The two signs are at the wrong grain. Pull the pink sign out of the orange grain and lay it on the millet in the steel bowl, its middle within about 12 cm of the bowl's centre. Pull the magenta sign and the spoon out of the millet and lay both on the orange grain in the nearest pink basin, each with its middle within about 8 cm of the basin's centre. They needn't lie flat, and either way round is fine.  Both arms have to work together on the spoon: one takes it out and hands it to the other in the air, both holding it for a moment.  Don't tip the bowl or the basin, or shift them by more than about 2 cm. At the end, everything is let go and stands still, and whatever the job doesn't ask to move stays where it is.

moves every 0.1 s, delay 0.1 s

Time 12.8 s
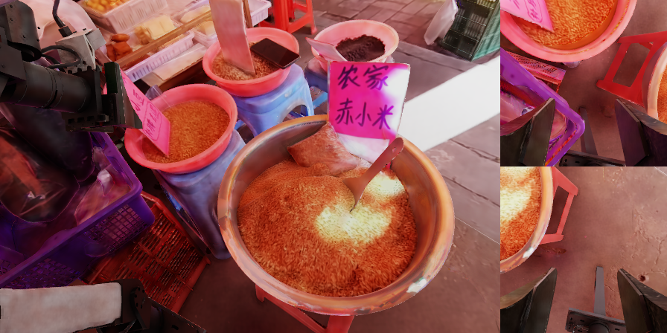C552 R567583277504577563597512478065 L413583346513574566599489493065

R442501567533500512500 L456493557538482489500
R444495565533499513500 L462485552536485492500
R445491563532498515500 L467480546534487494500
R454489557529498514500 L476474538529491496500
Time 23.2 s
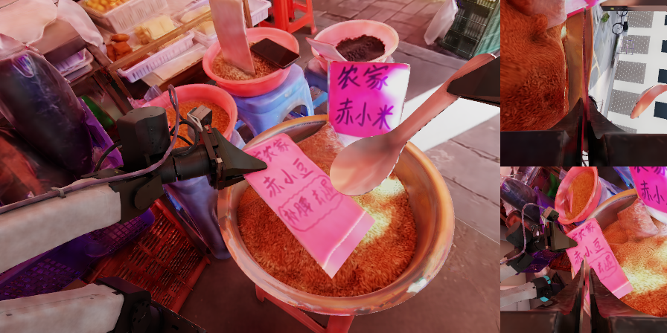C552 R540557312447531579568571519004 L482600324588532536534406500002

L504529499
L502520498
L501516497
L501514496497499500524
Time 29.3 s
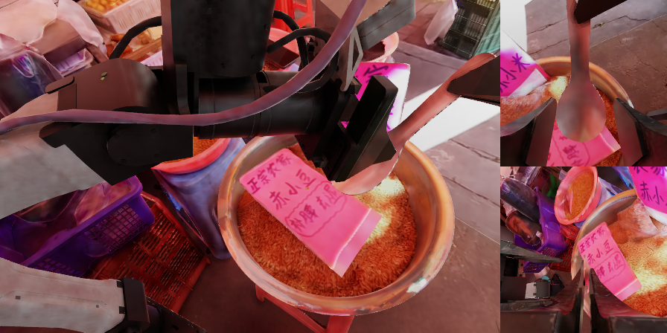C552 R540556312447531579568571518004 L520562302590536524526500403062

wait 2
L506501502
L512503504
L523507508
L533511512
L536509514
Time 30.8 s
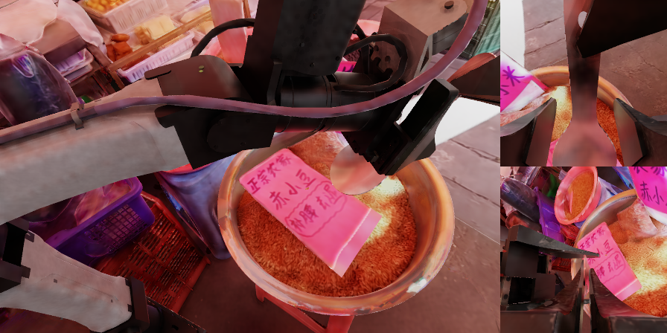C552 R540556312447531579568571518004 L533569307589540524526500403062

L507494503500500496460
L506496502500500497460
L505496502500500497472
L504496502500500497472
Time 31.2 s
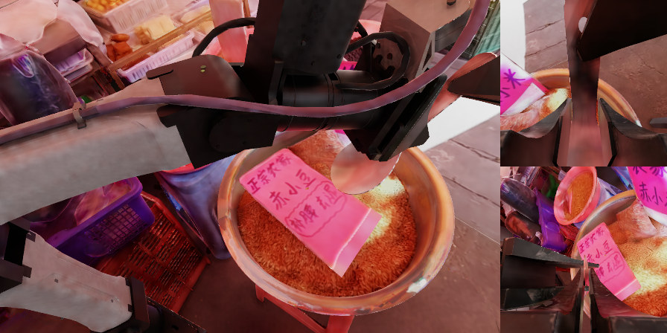C552 R540556312447531579569570518004 L534569308589538524526500404028

L503496502500500497472
L503496501
L502496501
L502496500
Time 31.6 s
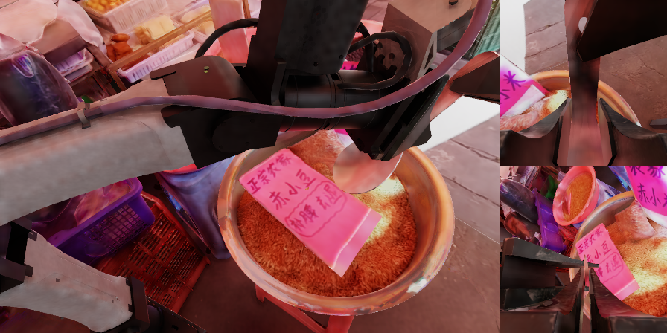C552 R541556312448531580569570518004 L535569308589538524526500403028

L501497500
L501497500
L501497500
L500497500
L500498500
L500498500
R499501499
R498501499 L500498500
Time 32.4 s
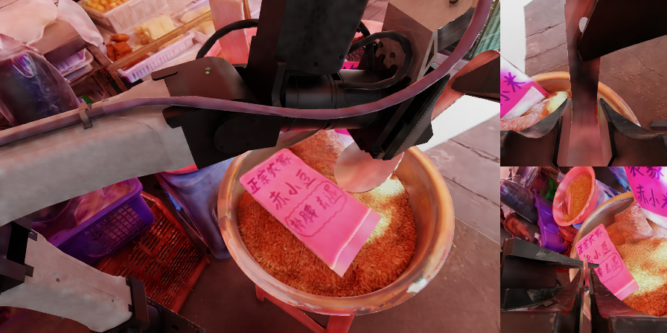C552 R541556312448531580569570518004 L535568308590537524526500403028

R498501499
R498501499
R498501499 L500498499
R498501499
R498501499
R498501499
R498501499
R498501499
R498501499
R498501499
R498501499
R498501499500499501540
R498501500500499501540
R500502500500500499529 L498502500
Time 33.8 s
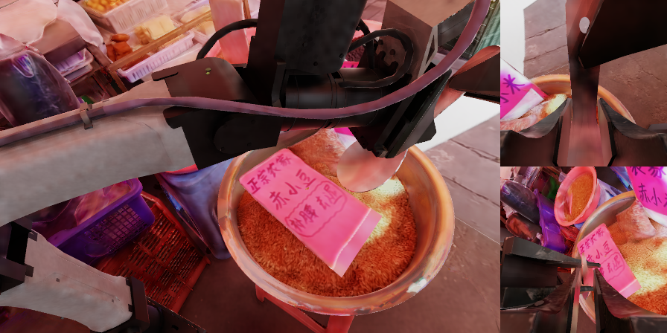C552 R541556312447530579568572518028 L536566308591534525527498404028

R504503502 L494509499501501505490
R505503502501502497500 L494511499500501506490
R505503502501502497500 L494511498500501506490
R505503502501502498500 L494510498500500506490
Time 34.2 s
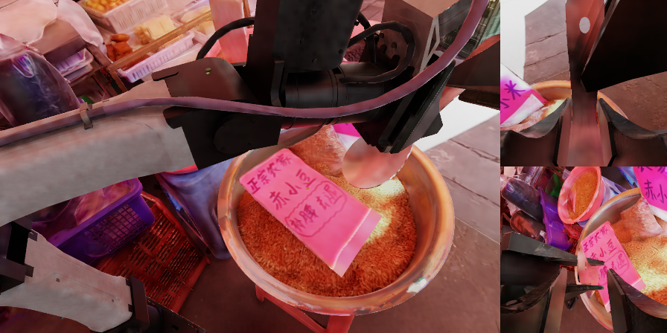C552 R540556312446530578566572518043 L537565308591532525527498404028

R510499496501502498500 L488511503500498507490
R514495489501502498500 L482510509500495507490
R520490478502501498500 L468511521498489509490
R525487468502500498500 L455512533497483511490
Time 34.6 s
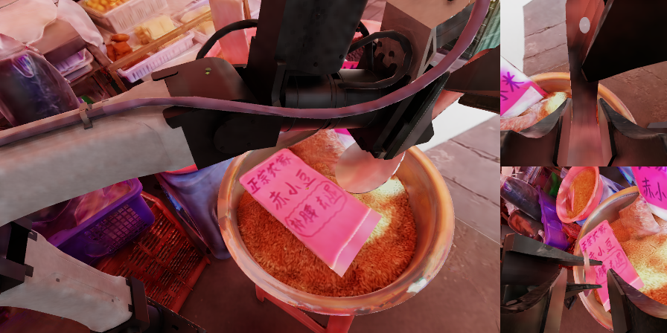C552 R542557311447531579567572517043 L534568309589538526529498404028

R524491473506495497513 L438517545495476515490
R519499484508490497513 L428522550493472517490
R514516505511485496509 L422528552489469519490
R512527523514482496500 L420530551487468519490
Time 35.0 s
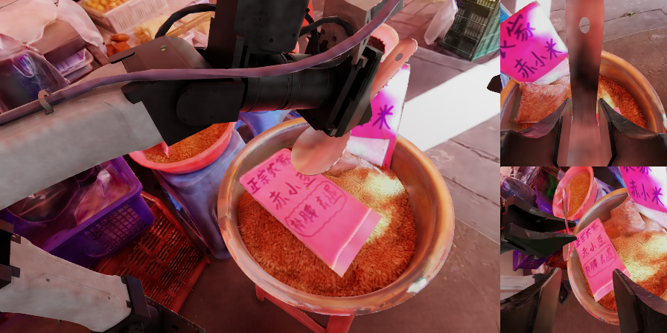C552 R549556306446529579569569521056 L518571323577548543549500413028

R513534537517481496500 L420529549485468518490
R514535541519481496500 L422523548484468516490
R515530541522481495500 L424522548484469513490
R515524540524481495500 L426528548482469513490
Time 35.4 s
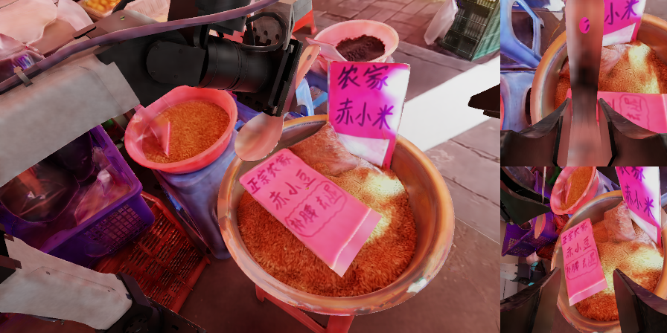C552 R554572319433522571564565540056 L490576343549565559577500436028

R515522541525481495500 L427539546480470513490
R516518542527481496500 L429541546480471511490
R513514539526483496500 L431542545481473508490
R510513534524485497500 L433541545483474506490
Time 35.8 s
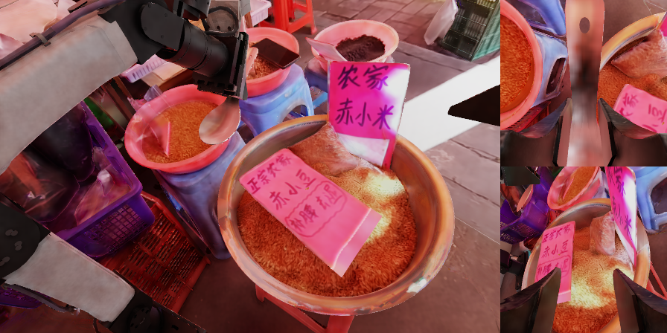C552 R557586332422511562556557560056 L467585361524578558593499463028

R503513530521487497500 L436543546486476505490
R498515529519489498500 L440546546488478503490
R492517527515490499500 L444549545490480502490
R489519525512492500500 L446549547492481501490
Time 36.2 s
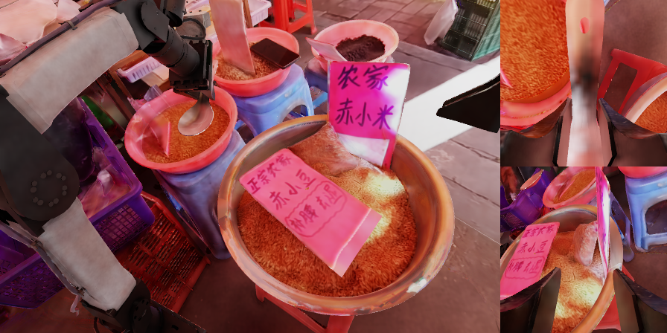C552 R559595342417503556552544573056 L446598376508584553599500486028

R485514520509493500500 L454544546496484500490
R486508515507494500500 L460539545498486500490
R492500509505496500500 L470534537499489500490
R498496505504497500500 L477532533498490500490
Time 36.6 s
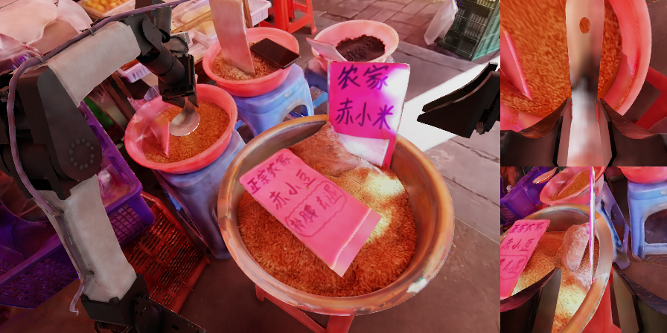C552 R554600347415500552548540578056 L433609387501587550600500499028

R501496503 L483534525496492500490
R501499503 L485537521494493500490
R501501503 L488542514491494500490
R501503502 L490545510489495500490
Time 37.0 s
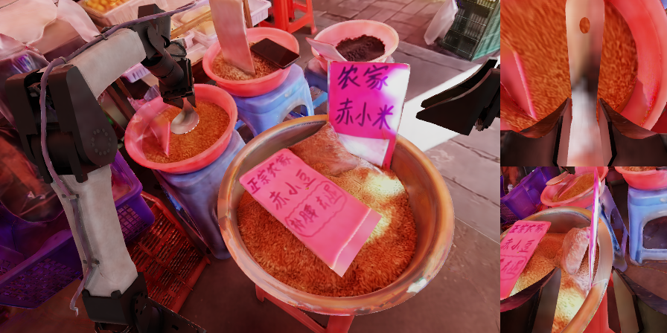C552 R554599347414498551547536581056 L428617396498587548600499505028

R501503502 L493548503486496499490
L495550497484497499490
L496545492484497499490
L496539489485497499490
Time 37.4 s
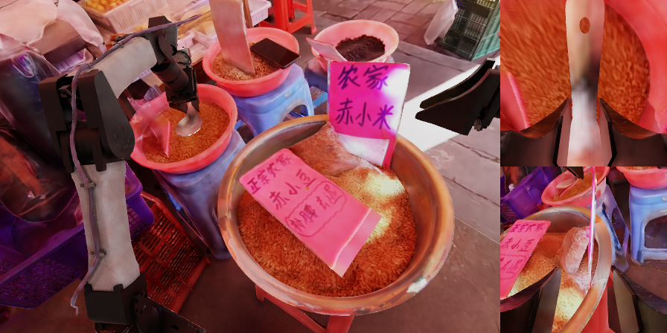C552 R554600348413498550546537581056 L426628401497590543600500507028

L497529487487497499490
L497521487489497499490
L497518487490498499529
L497518487491498499529
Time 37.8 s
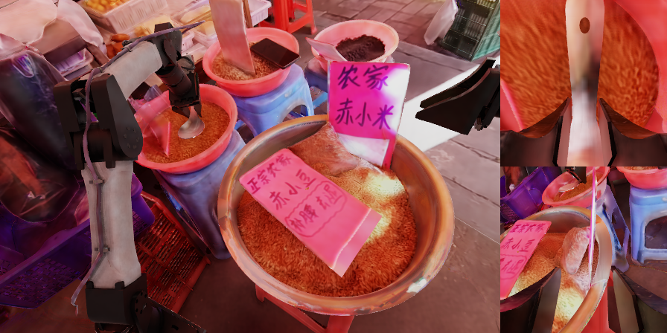C552 R554599348413498550546537581056 L426630401497592540600501507029

L497520487491498499525
L497522486490498499500
L498521487491498499500
L499515490494498499500
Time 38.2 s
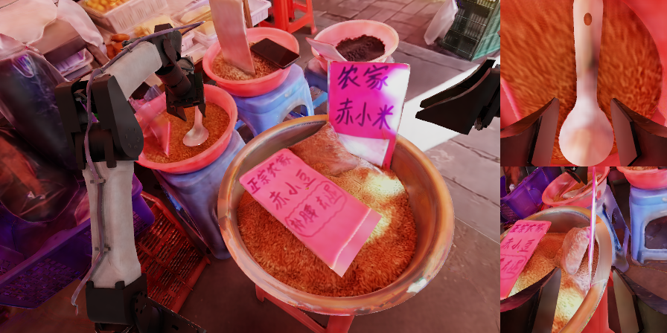C552 R554599348413498550546537581056 L425633400496593535600501508056

L501506494497499499500
L501500498
hold
hold
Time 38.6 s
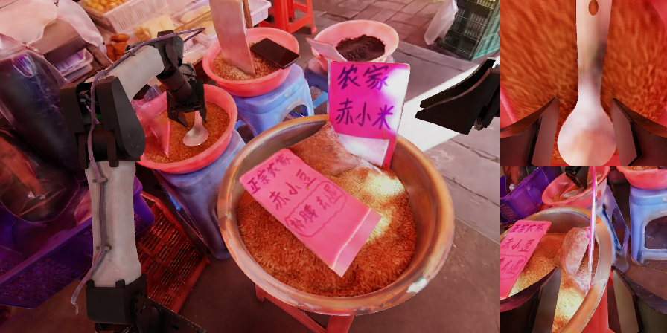C552 R554599348413498550546537581056 L425635399497594533600500509056

hold
R493500504 L500494499502500500500
R486501509 L501489498503500501500
R474502517 L501474496507500501500
R462505523 L501458497512500501500
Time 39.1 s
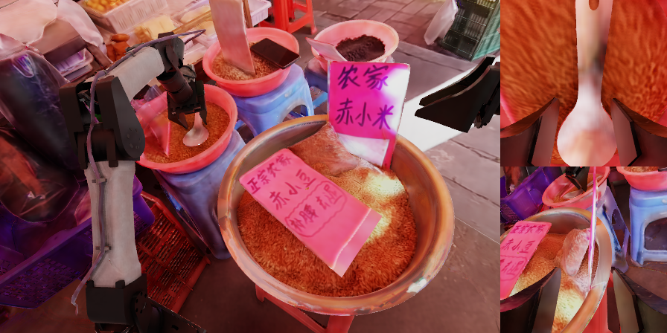C552 R552598349413498549544536582056 L425636396497595531600500509056

R457507527 L503441496518503502500
R459508528498503500500 L507426502526506502500
R471507524498504500500 L512421502531512501500
R483507520498505500500 L519423501534519501500
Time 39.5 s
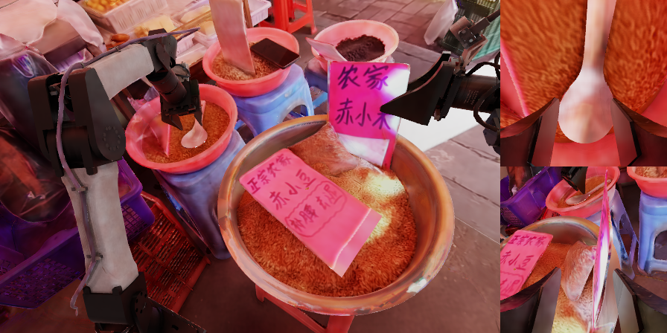C552 R537598355411498545541537583056 L425624389497592540600499508056

R494506514499506500500 L525431498535525501500
R500506510499505500500 L529438497535529500500
R501506508500505499500 L531439497536531498500
R500505506500504499500 L533437497537532497500
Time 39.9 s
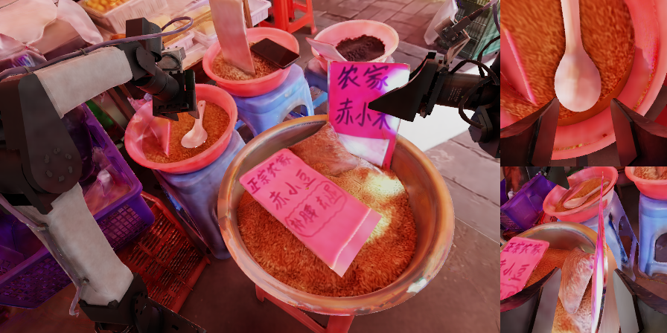C552 R536599357412498547542539582056 L431612380510581558599498486056

R500505506500504499460 L534434496537532495500
R500504506501503499460 L536432494538533494500
R499498505501502499460 L537432491537534492500
R498492505502501499482 L537432487537534491500
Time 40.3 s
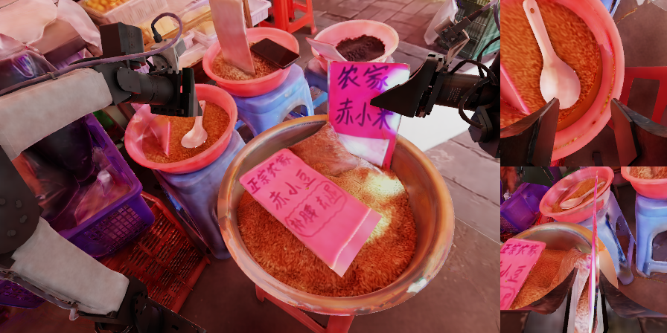C552 R536599358413498549544538581012 L438603374530566569593498462056

R498485505503500499493 L538431485535534489500
R497478504503499499500 L537431483534534489500
R497468506504499499500 L537431481533534488500
R498458508505499499500 L539433476531535488500
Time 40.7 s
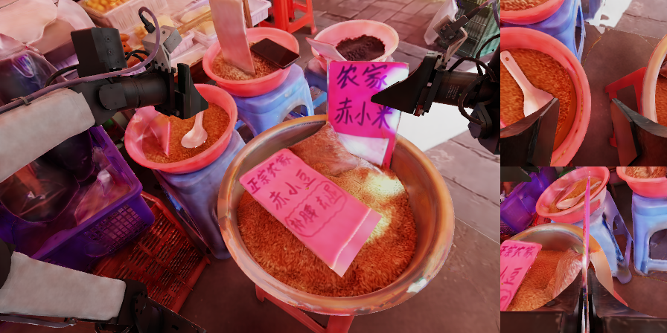C552 R536597361413499550546538581002 L449589367560543567575498434056

R499456509504499499499 L541434473529536487500
R500462510 L542434470527537487500
R499464505499501499499 L543435468525538488500
R498463499500502498499 L544434466524539489500
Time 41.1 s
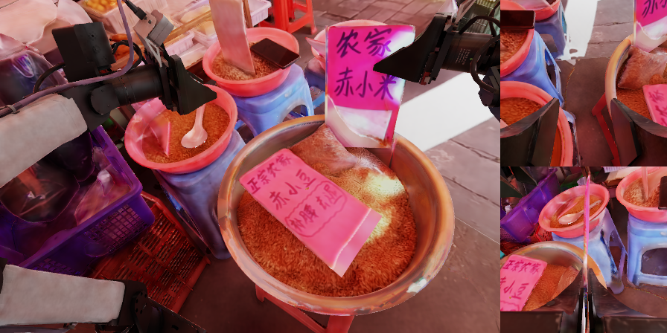C552 R536581365413497549546531583002 L460578360584524549551499414056

R495455489502504496499 L545431467524539489500
R492443482505505495499 L547435468522539490500
R489427475509506493499 L542448470518535491500
R488407468514506492499 L536456472515532492500
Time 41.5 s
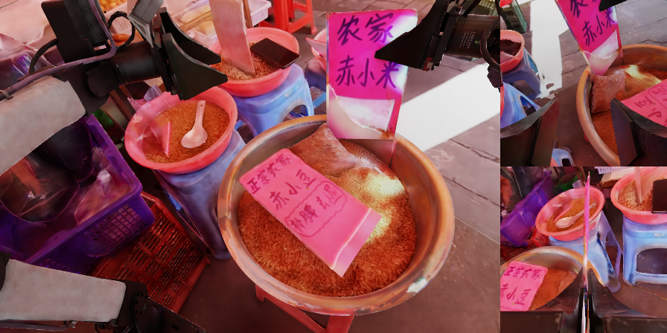C552 R536576364416501555552530580002 L472562352598510519519507402056

R482408463517501492499 L529462476514526493500
R478423461517497492499 L524465479512522493500
R471454461517490491499 L518470483511517494500
R466480463515485491499 L513474487510513495500
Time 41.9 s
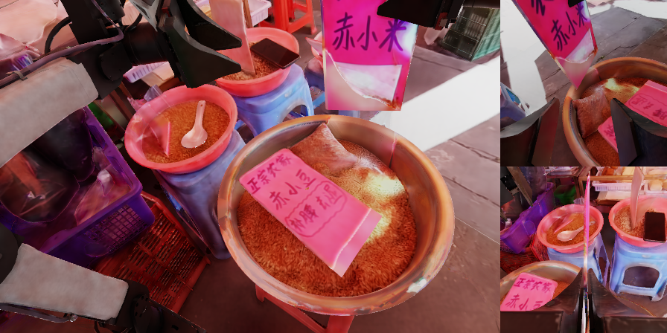C552 R531553356416498554554513583002 L479556347600504500500511401056

R461491462516480491499 L509478491509509496500
R458488458520476492499 L506481494509506497500
R460478455524475493499 L505484495509504498500
R464468453526476495499 L504485496508503498500
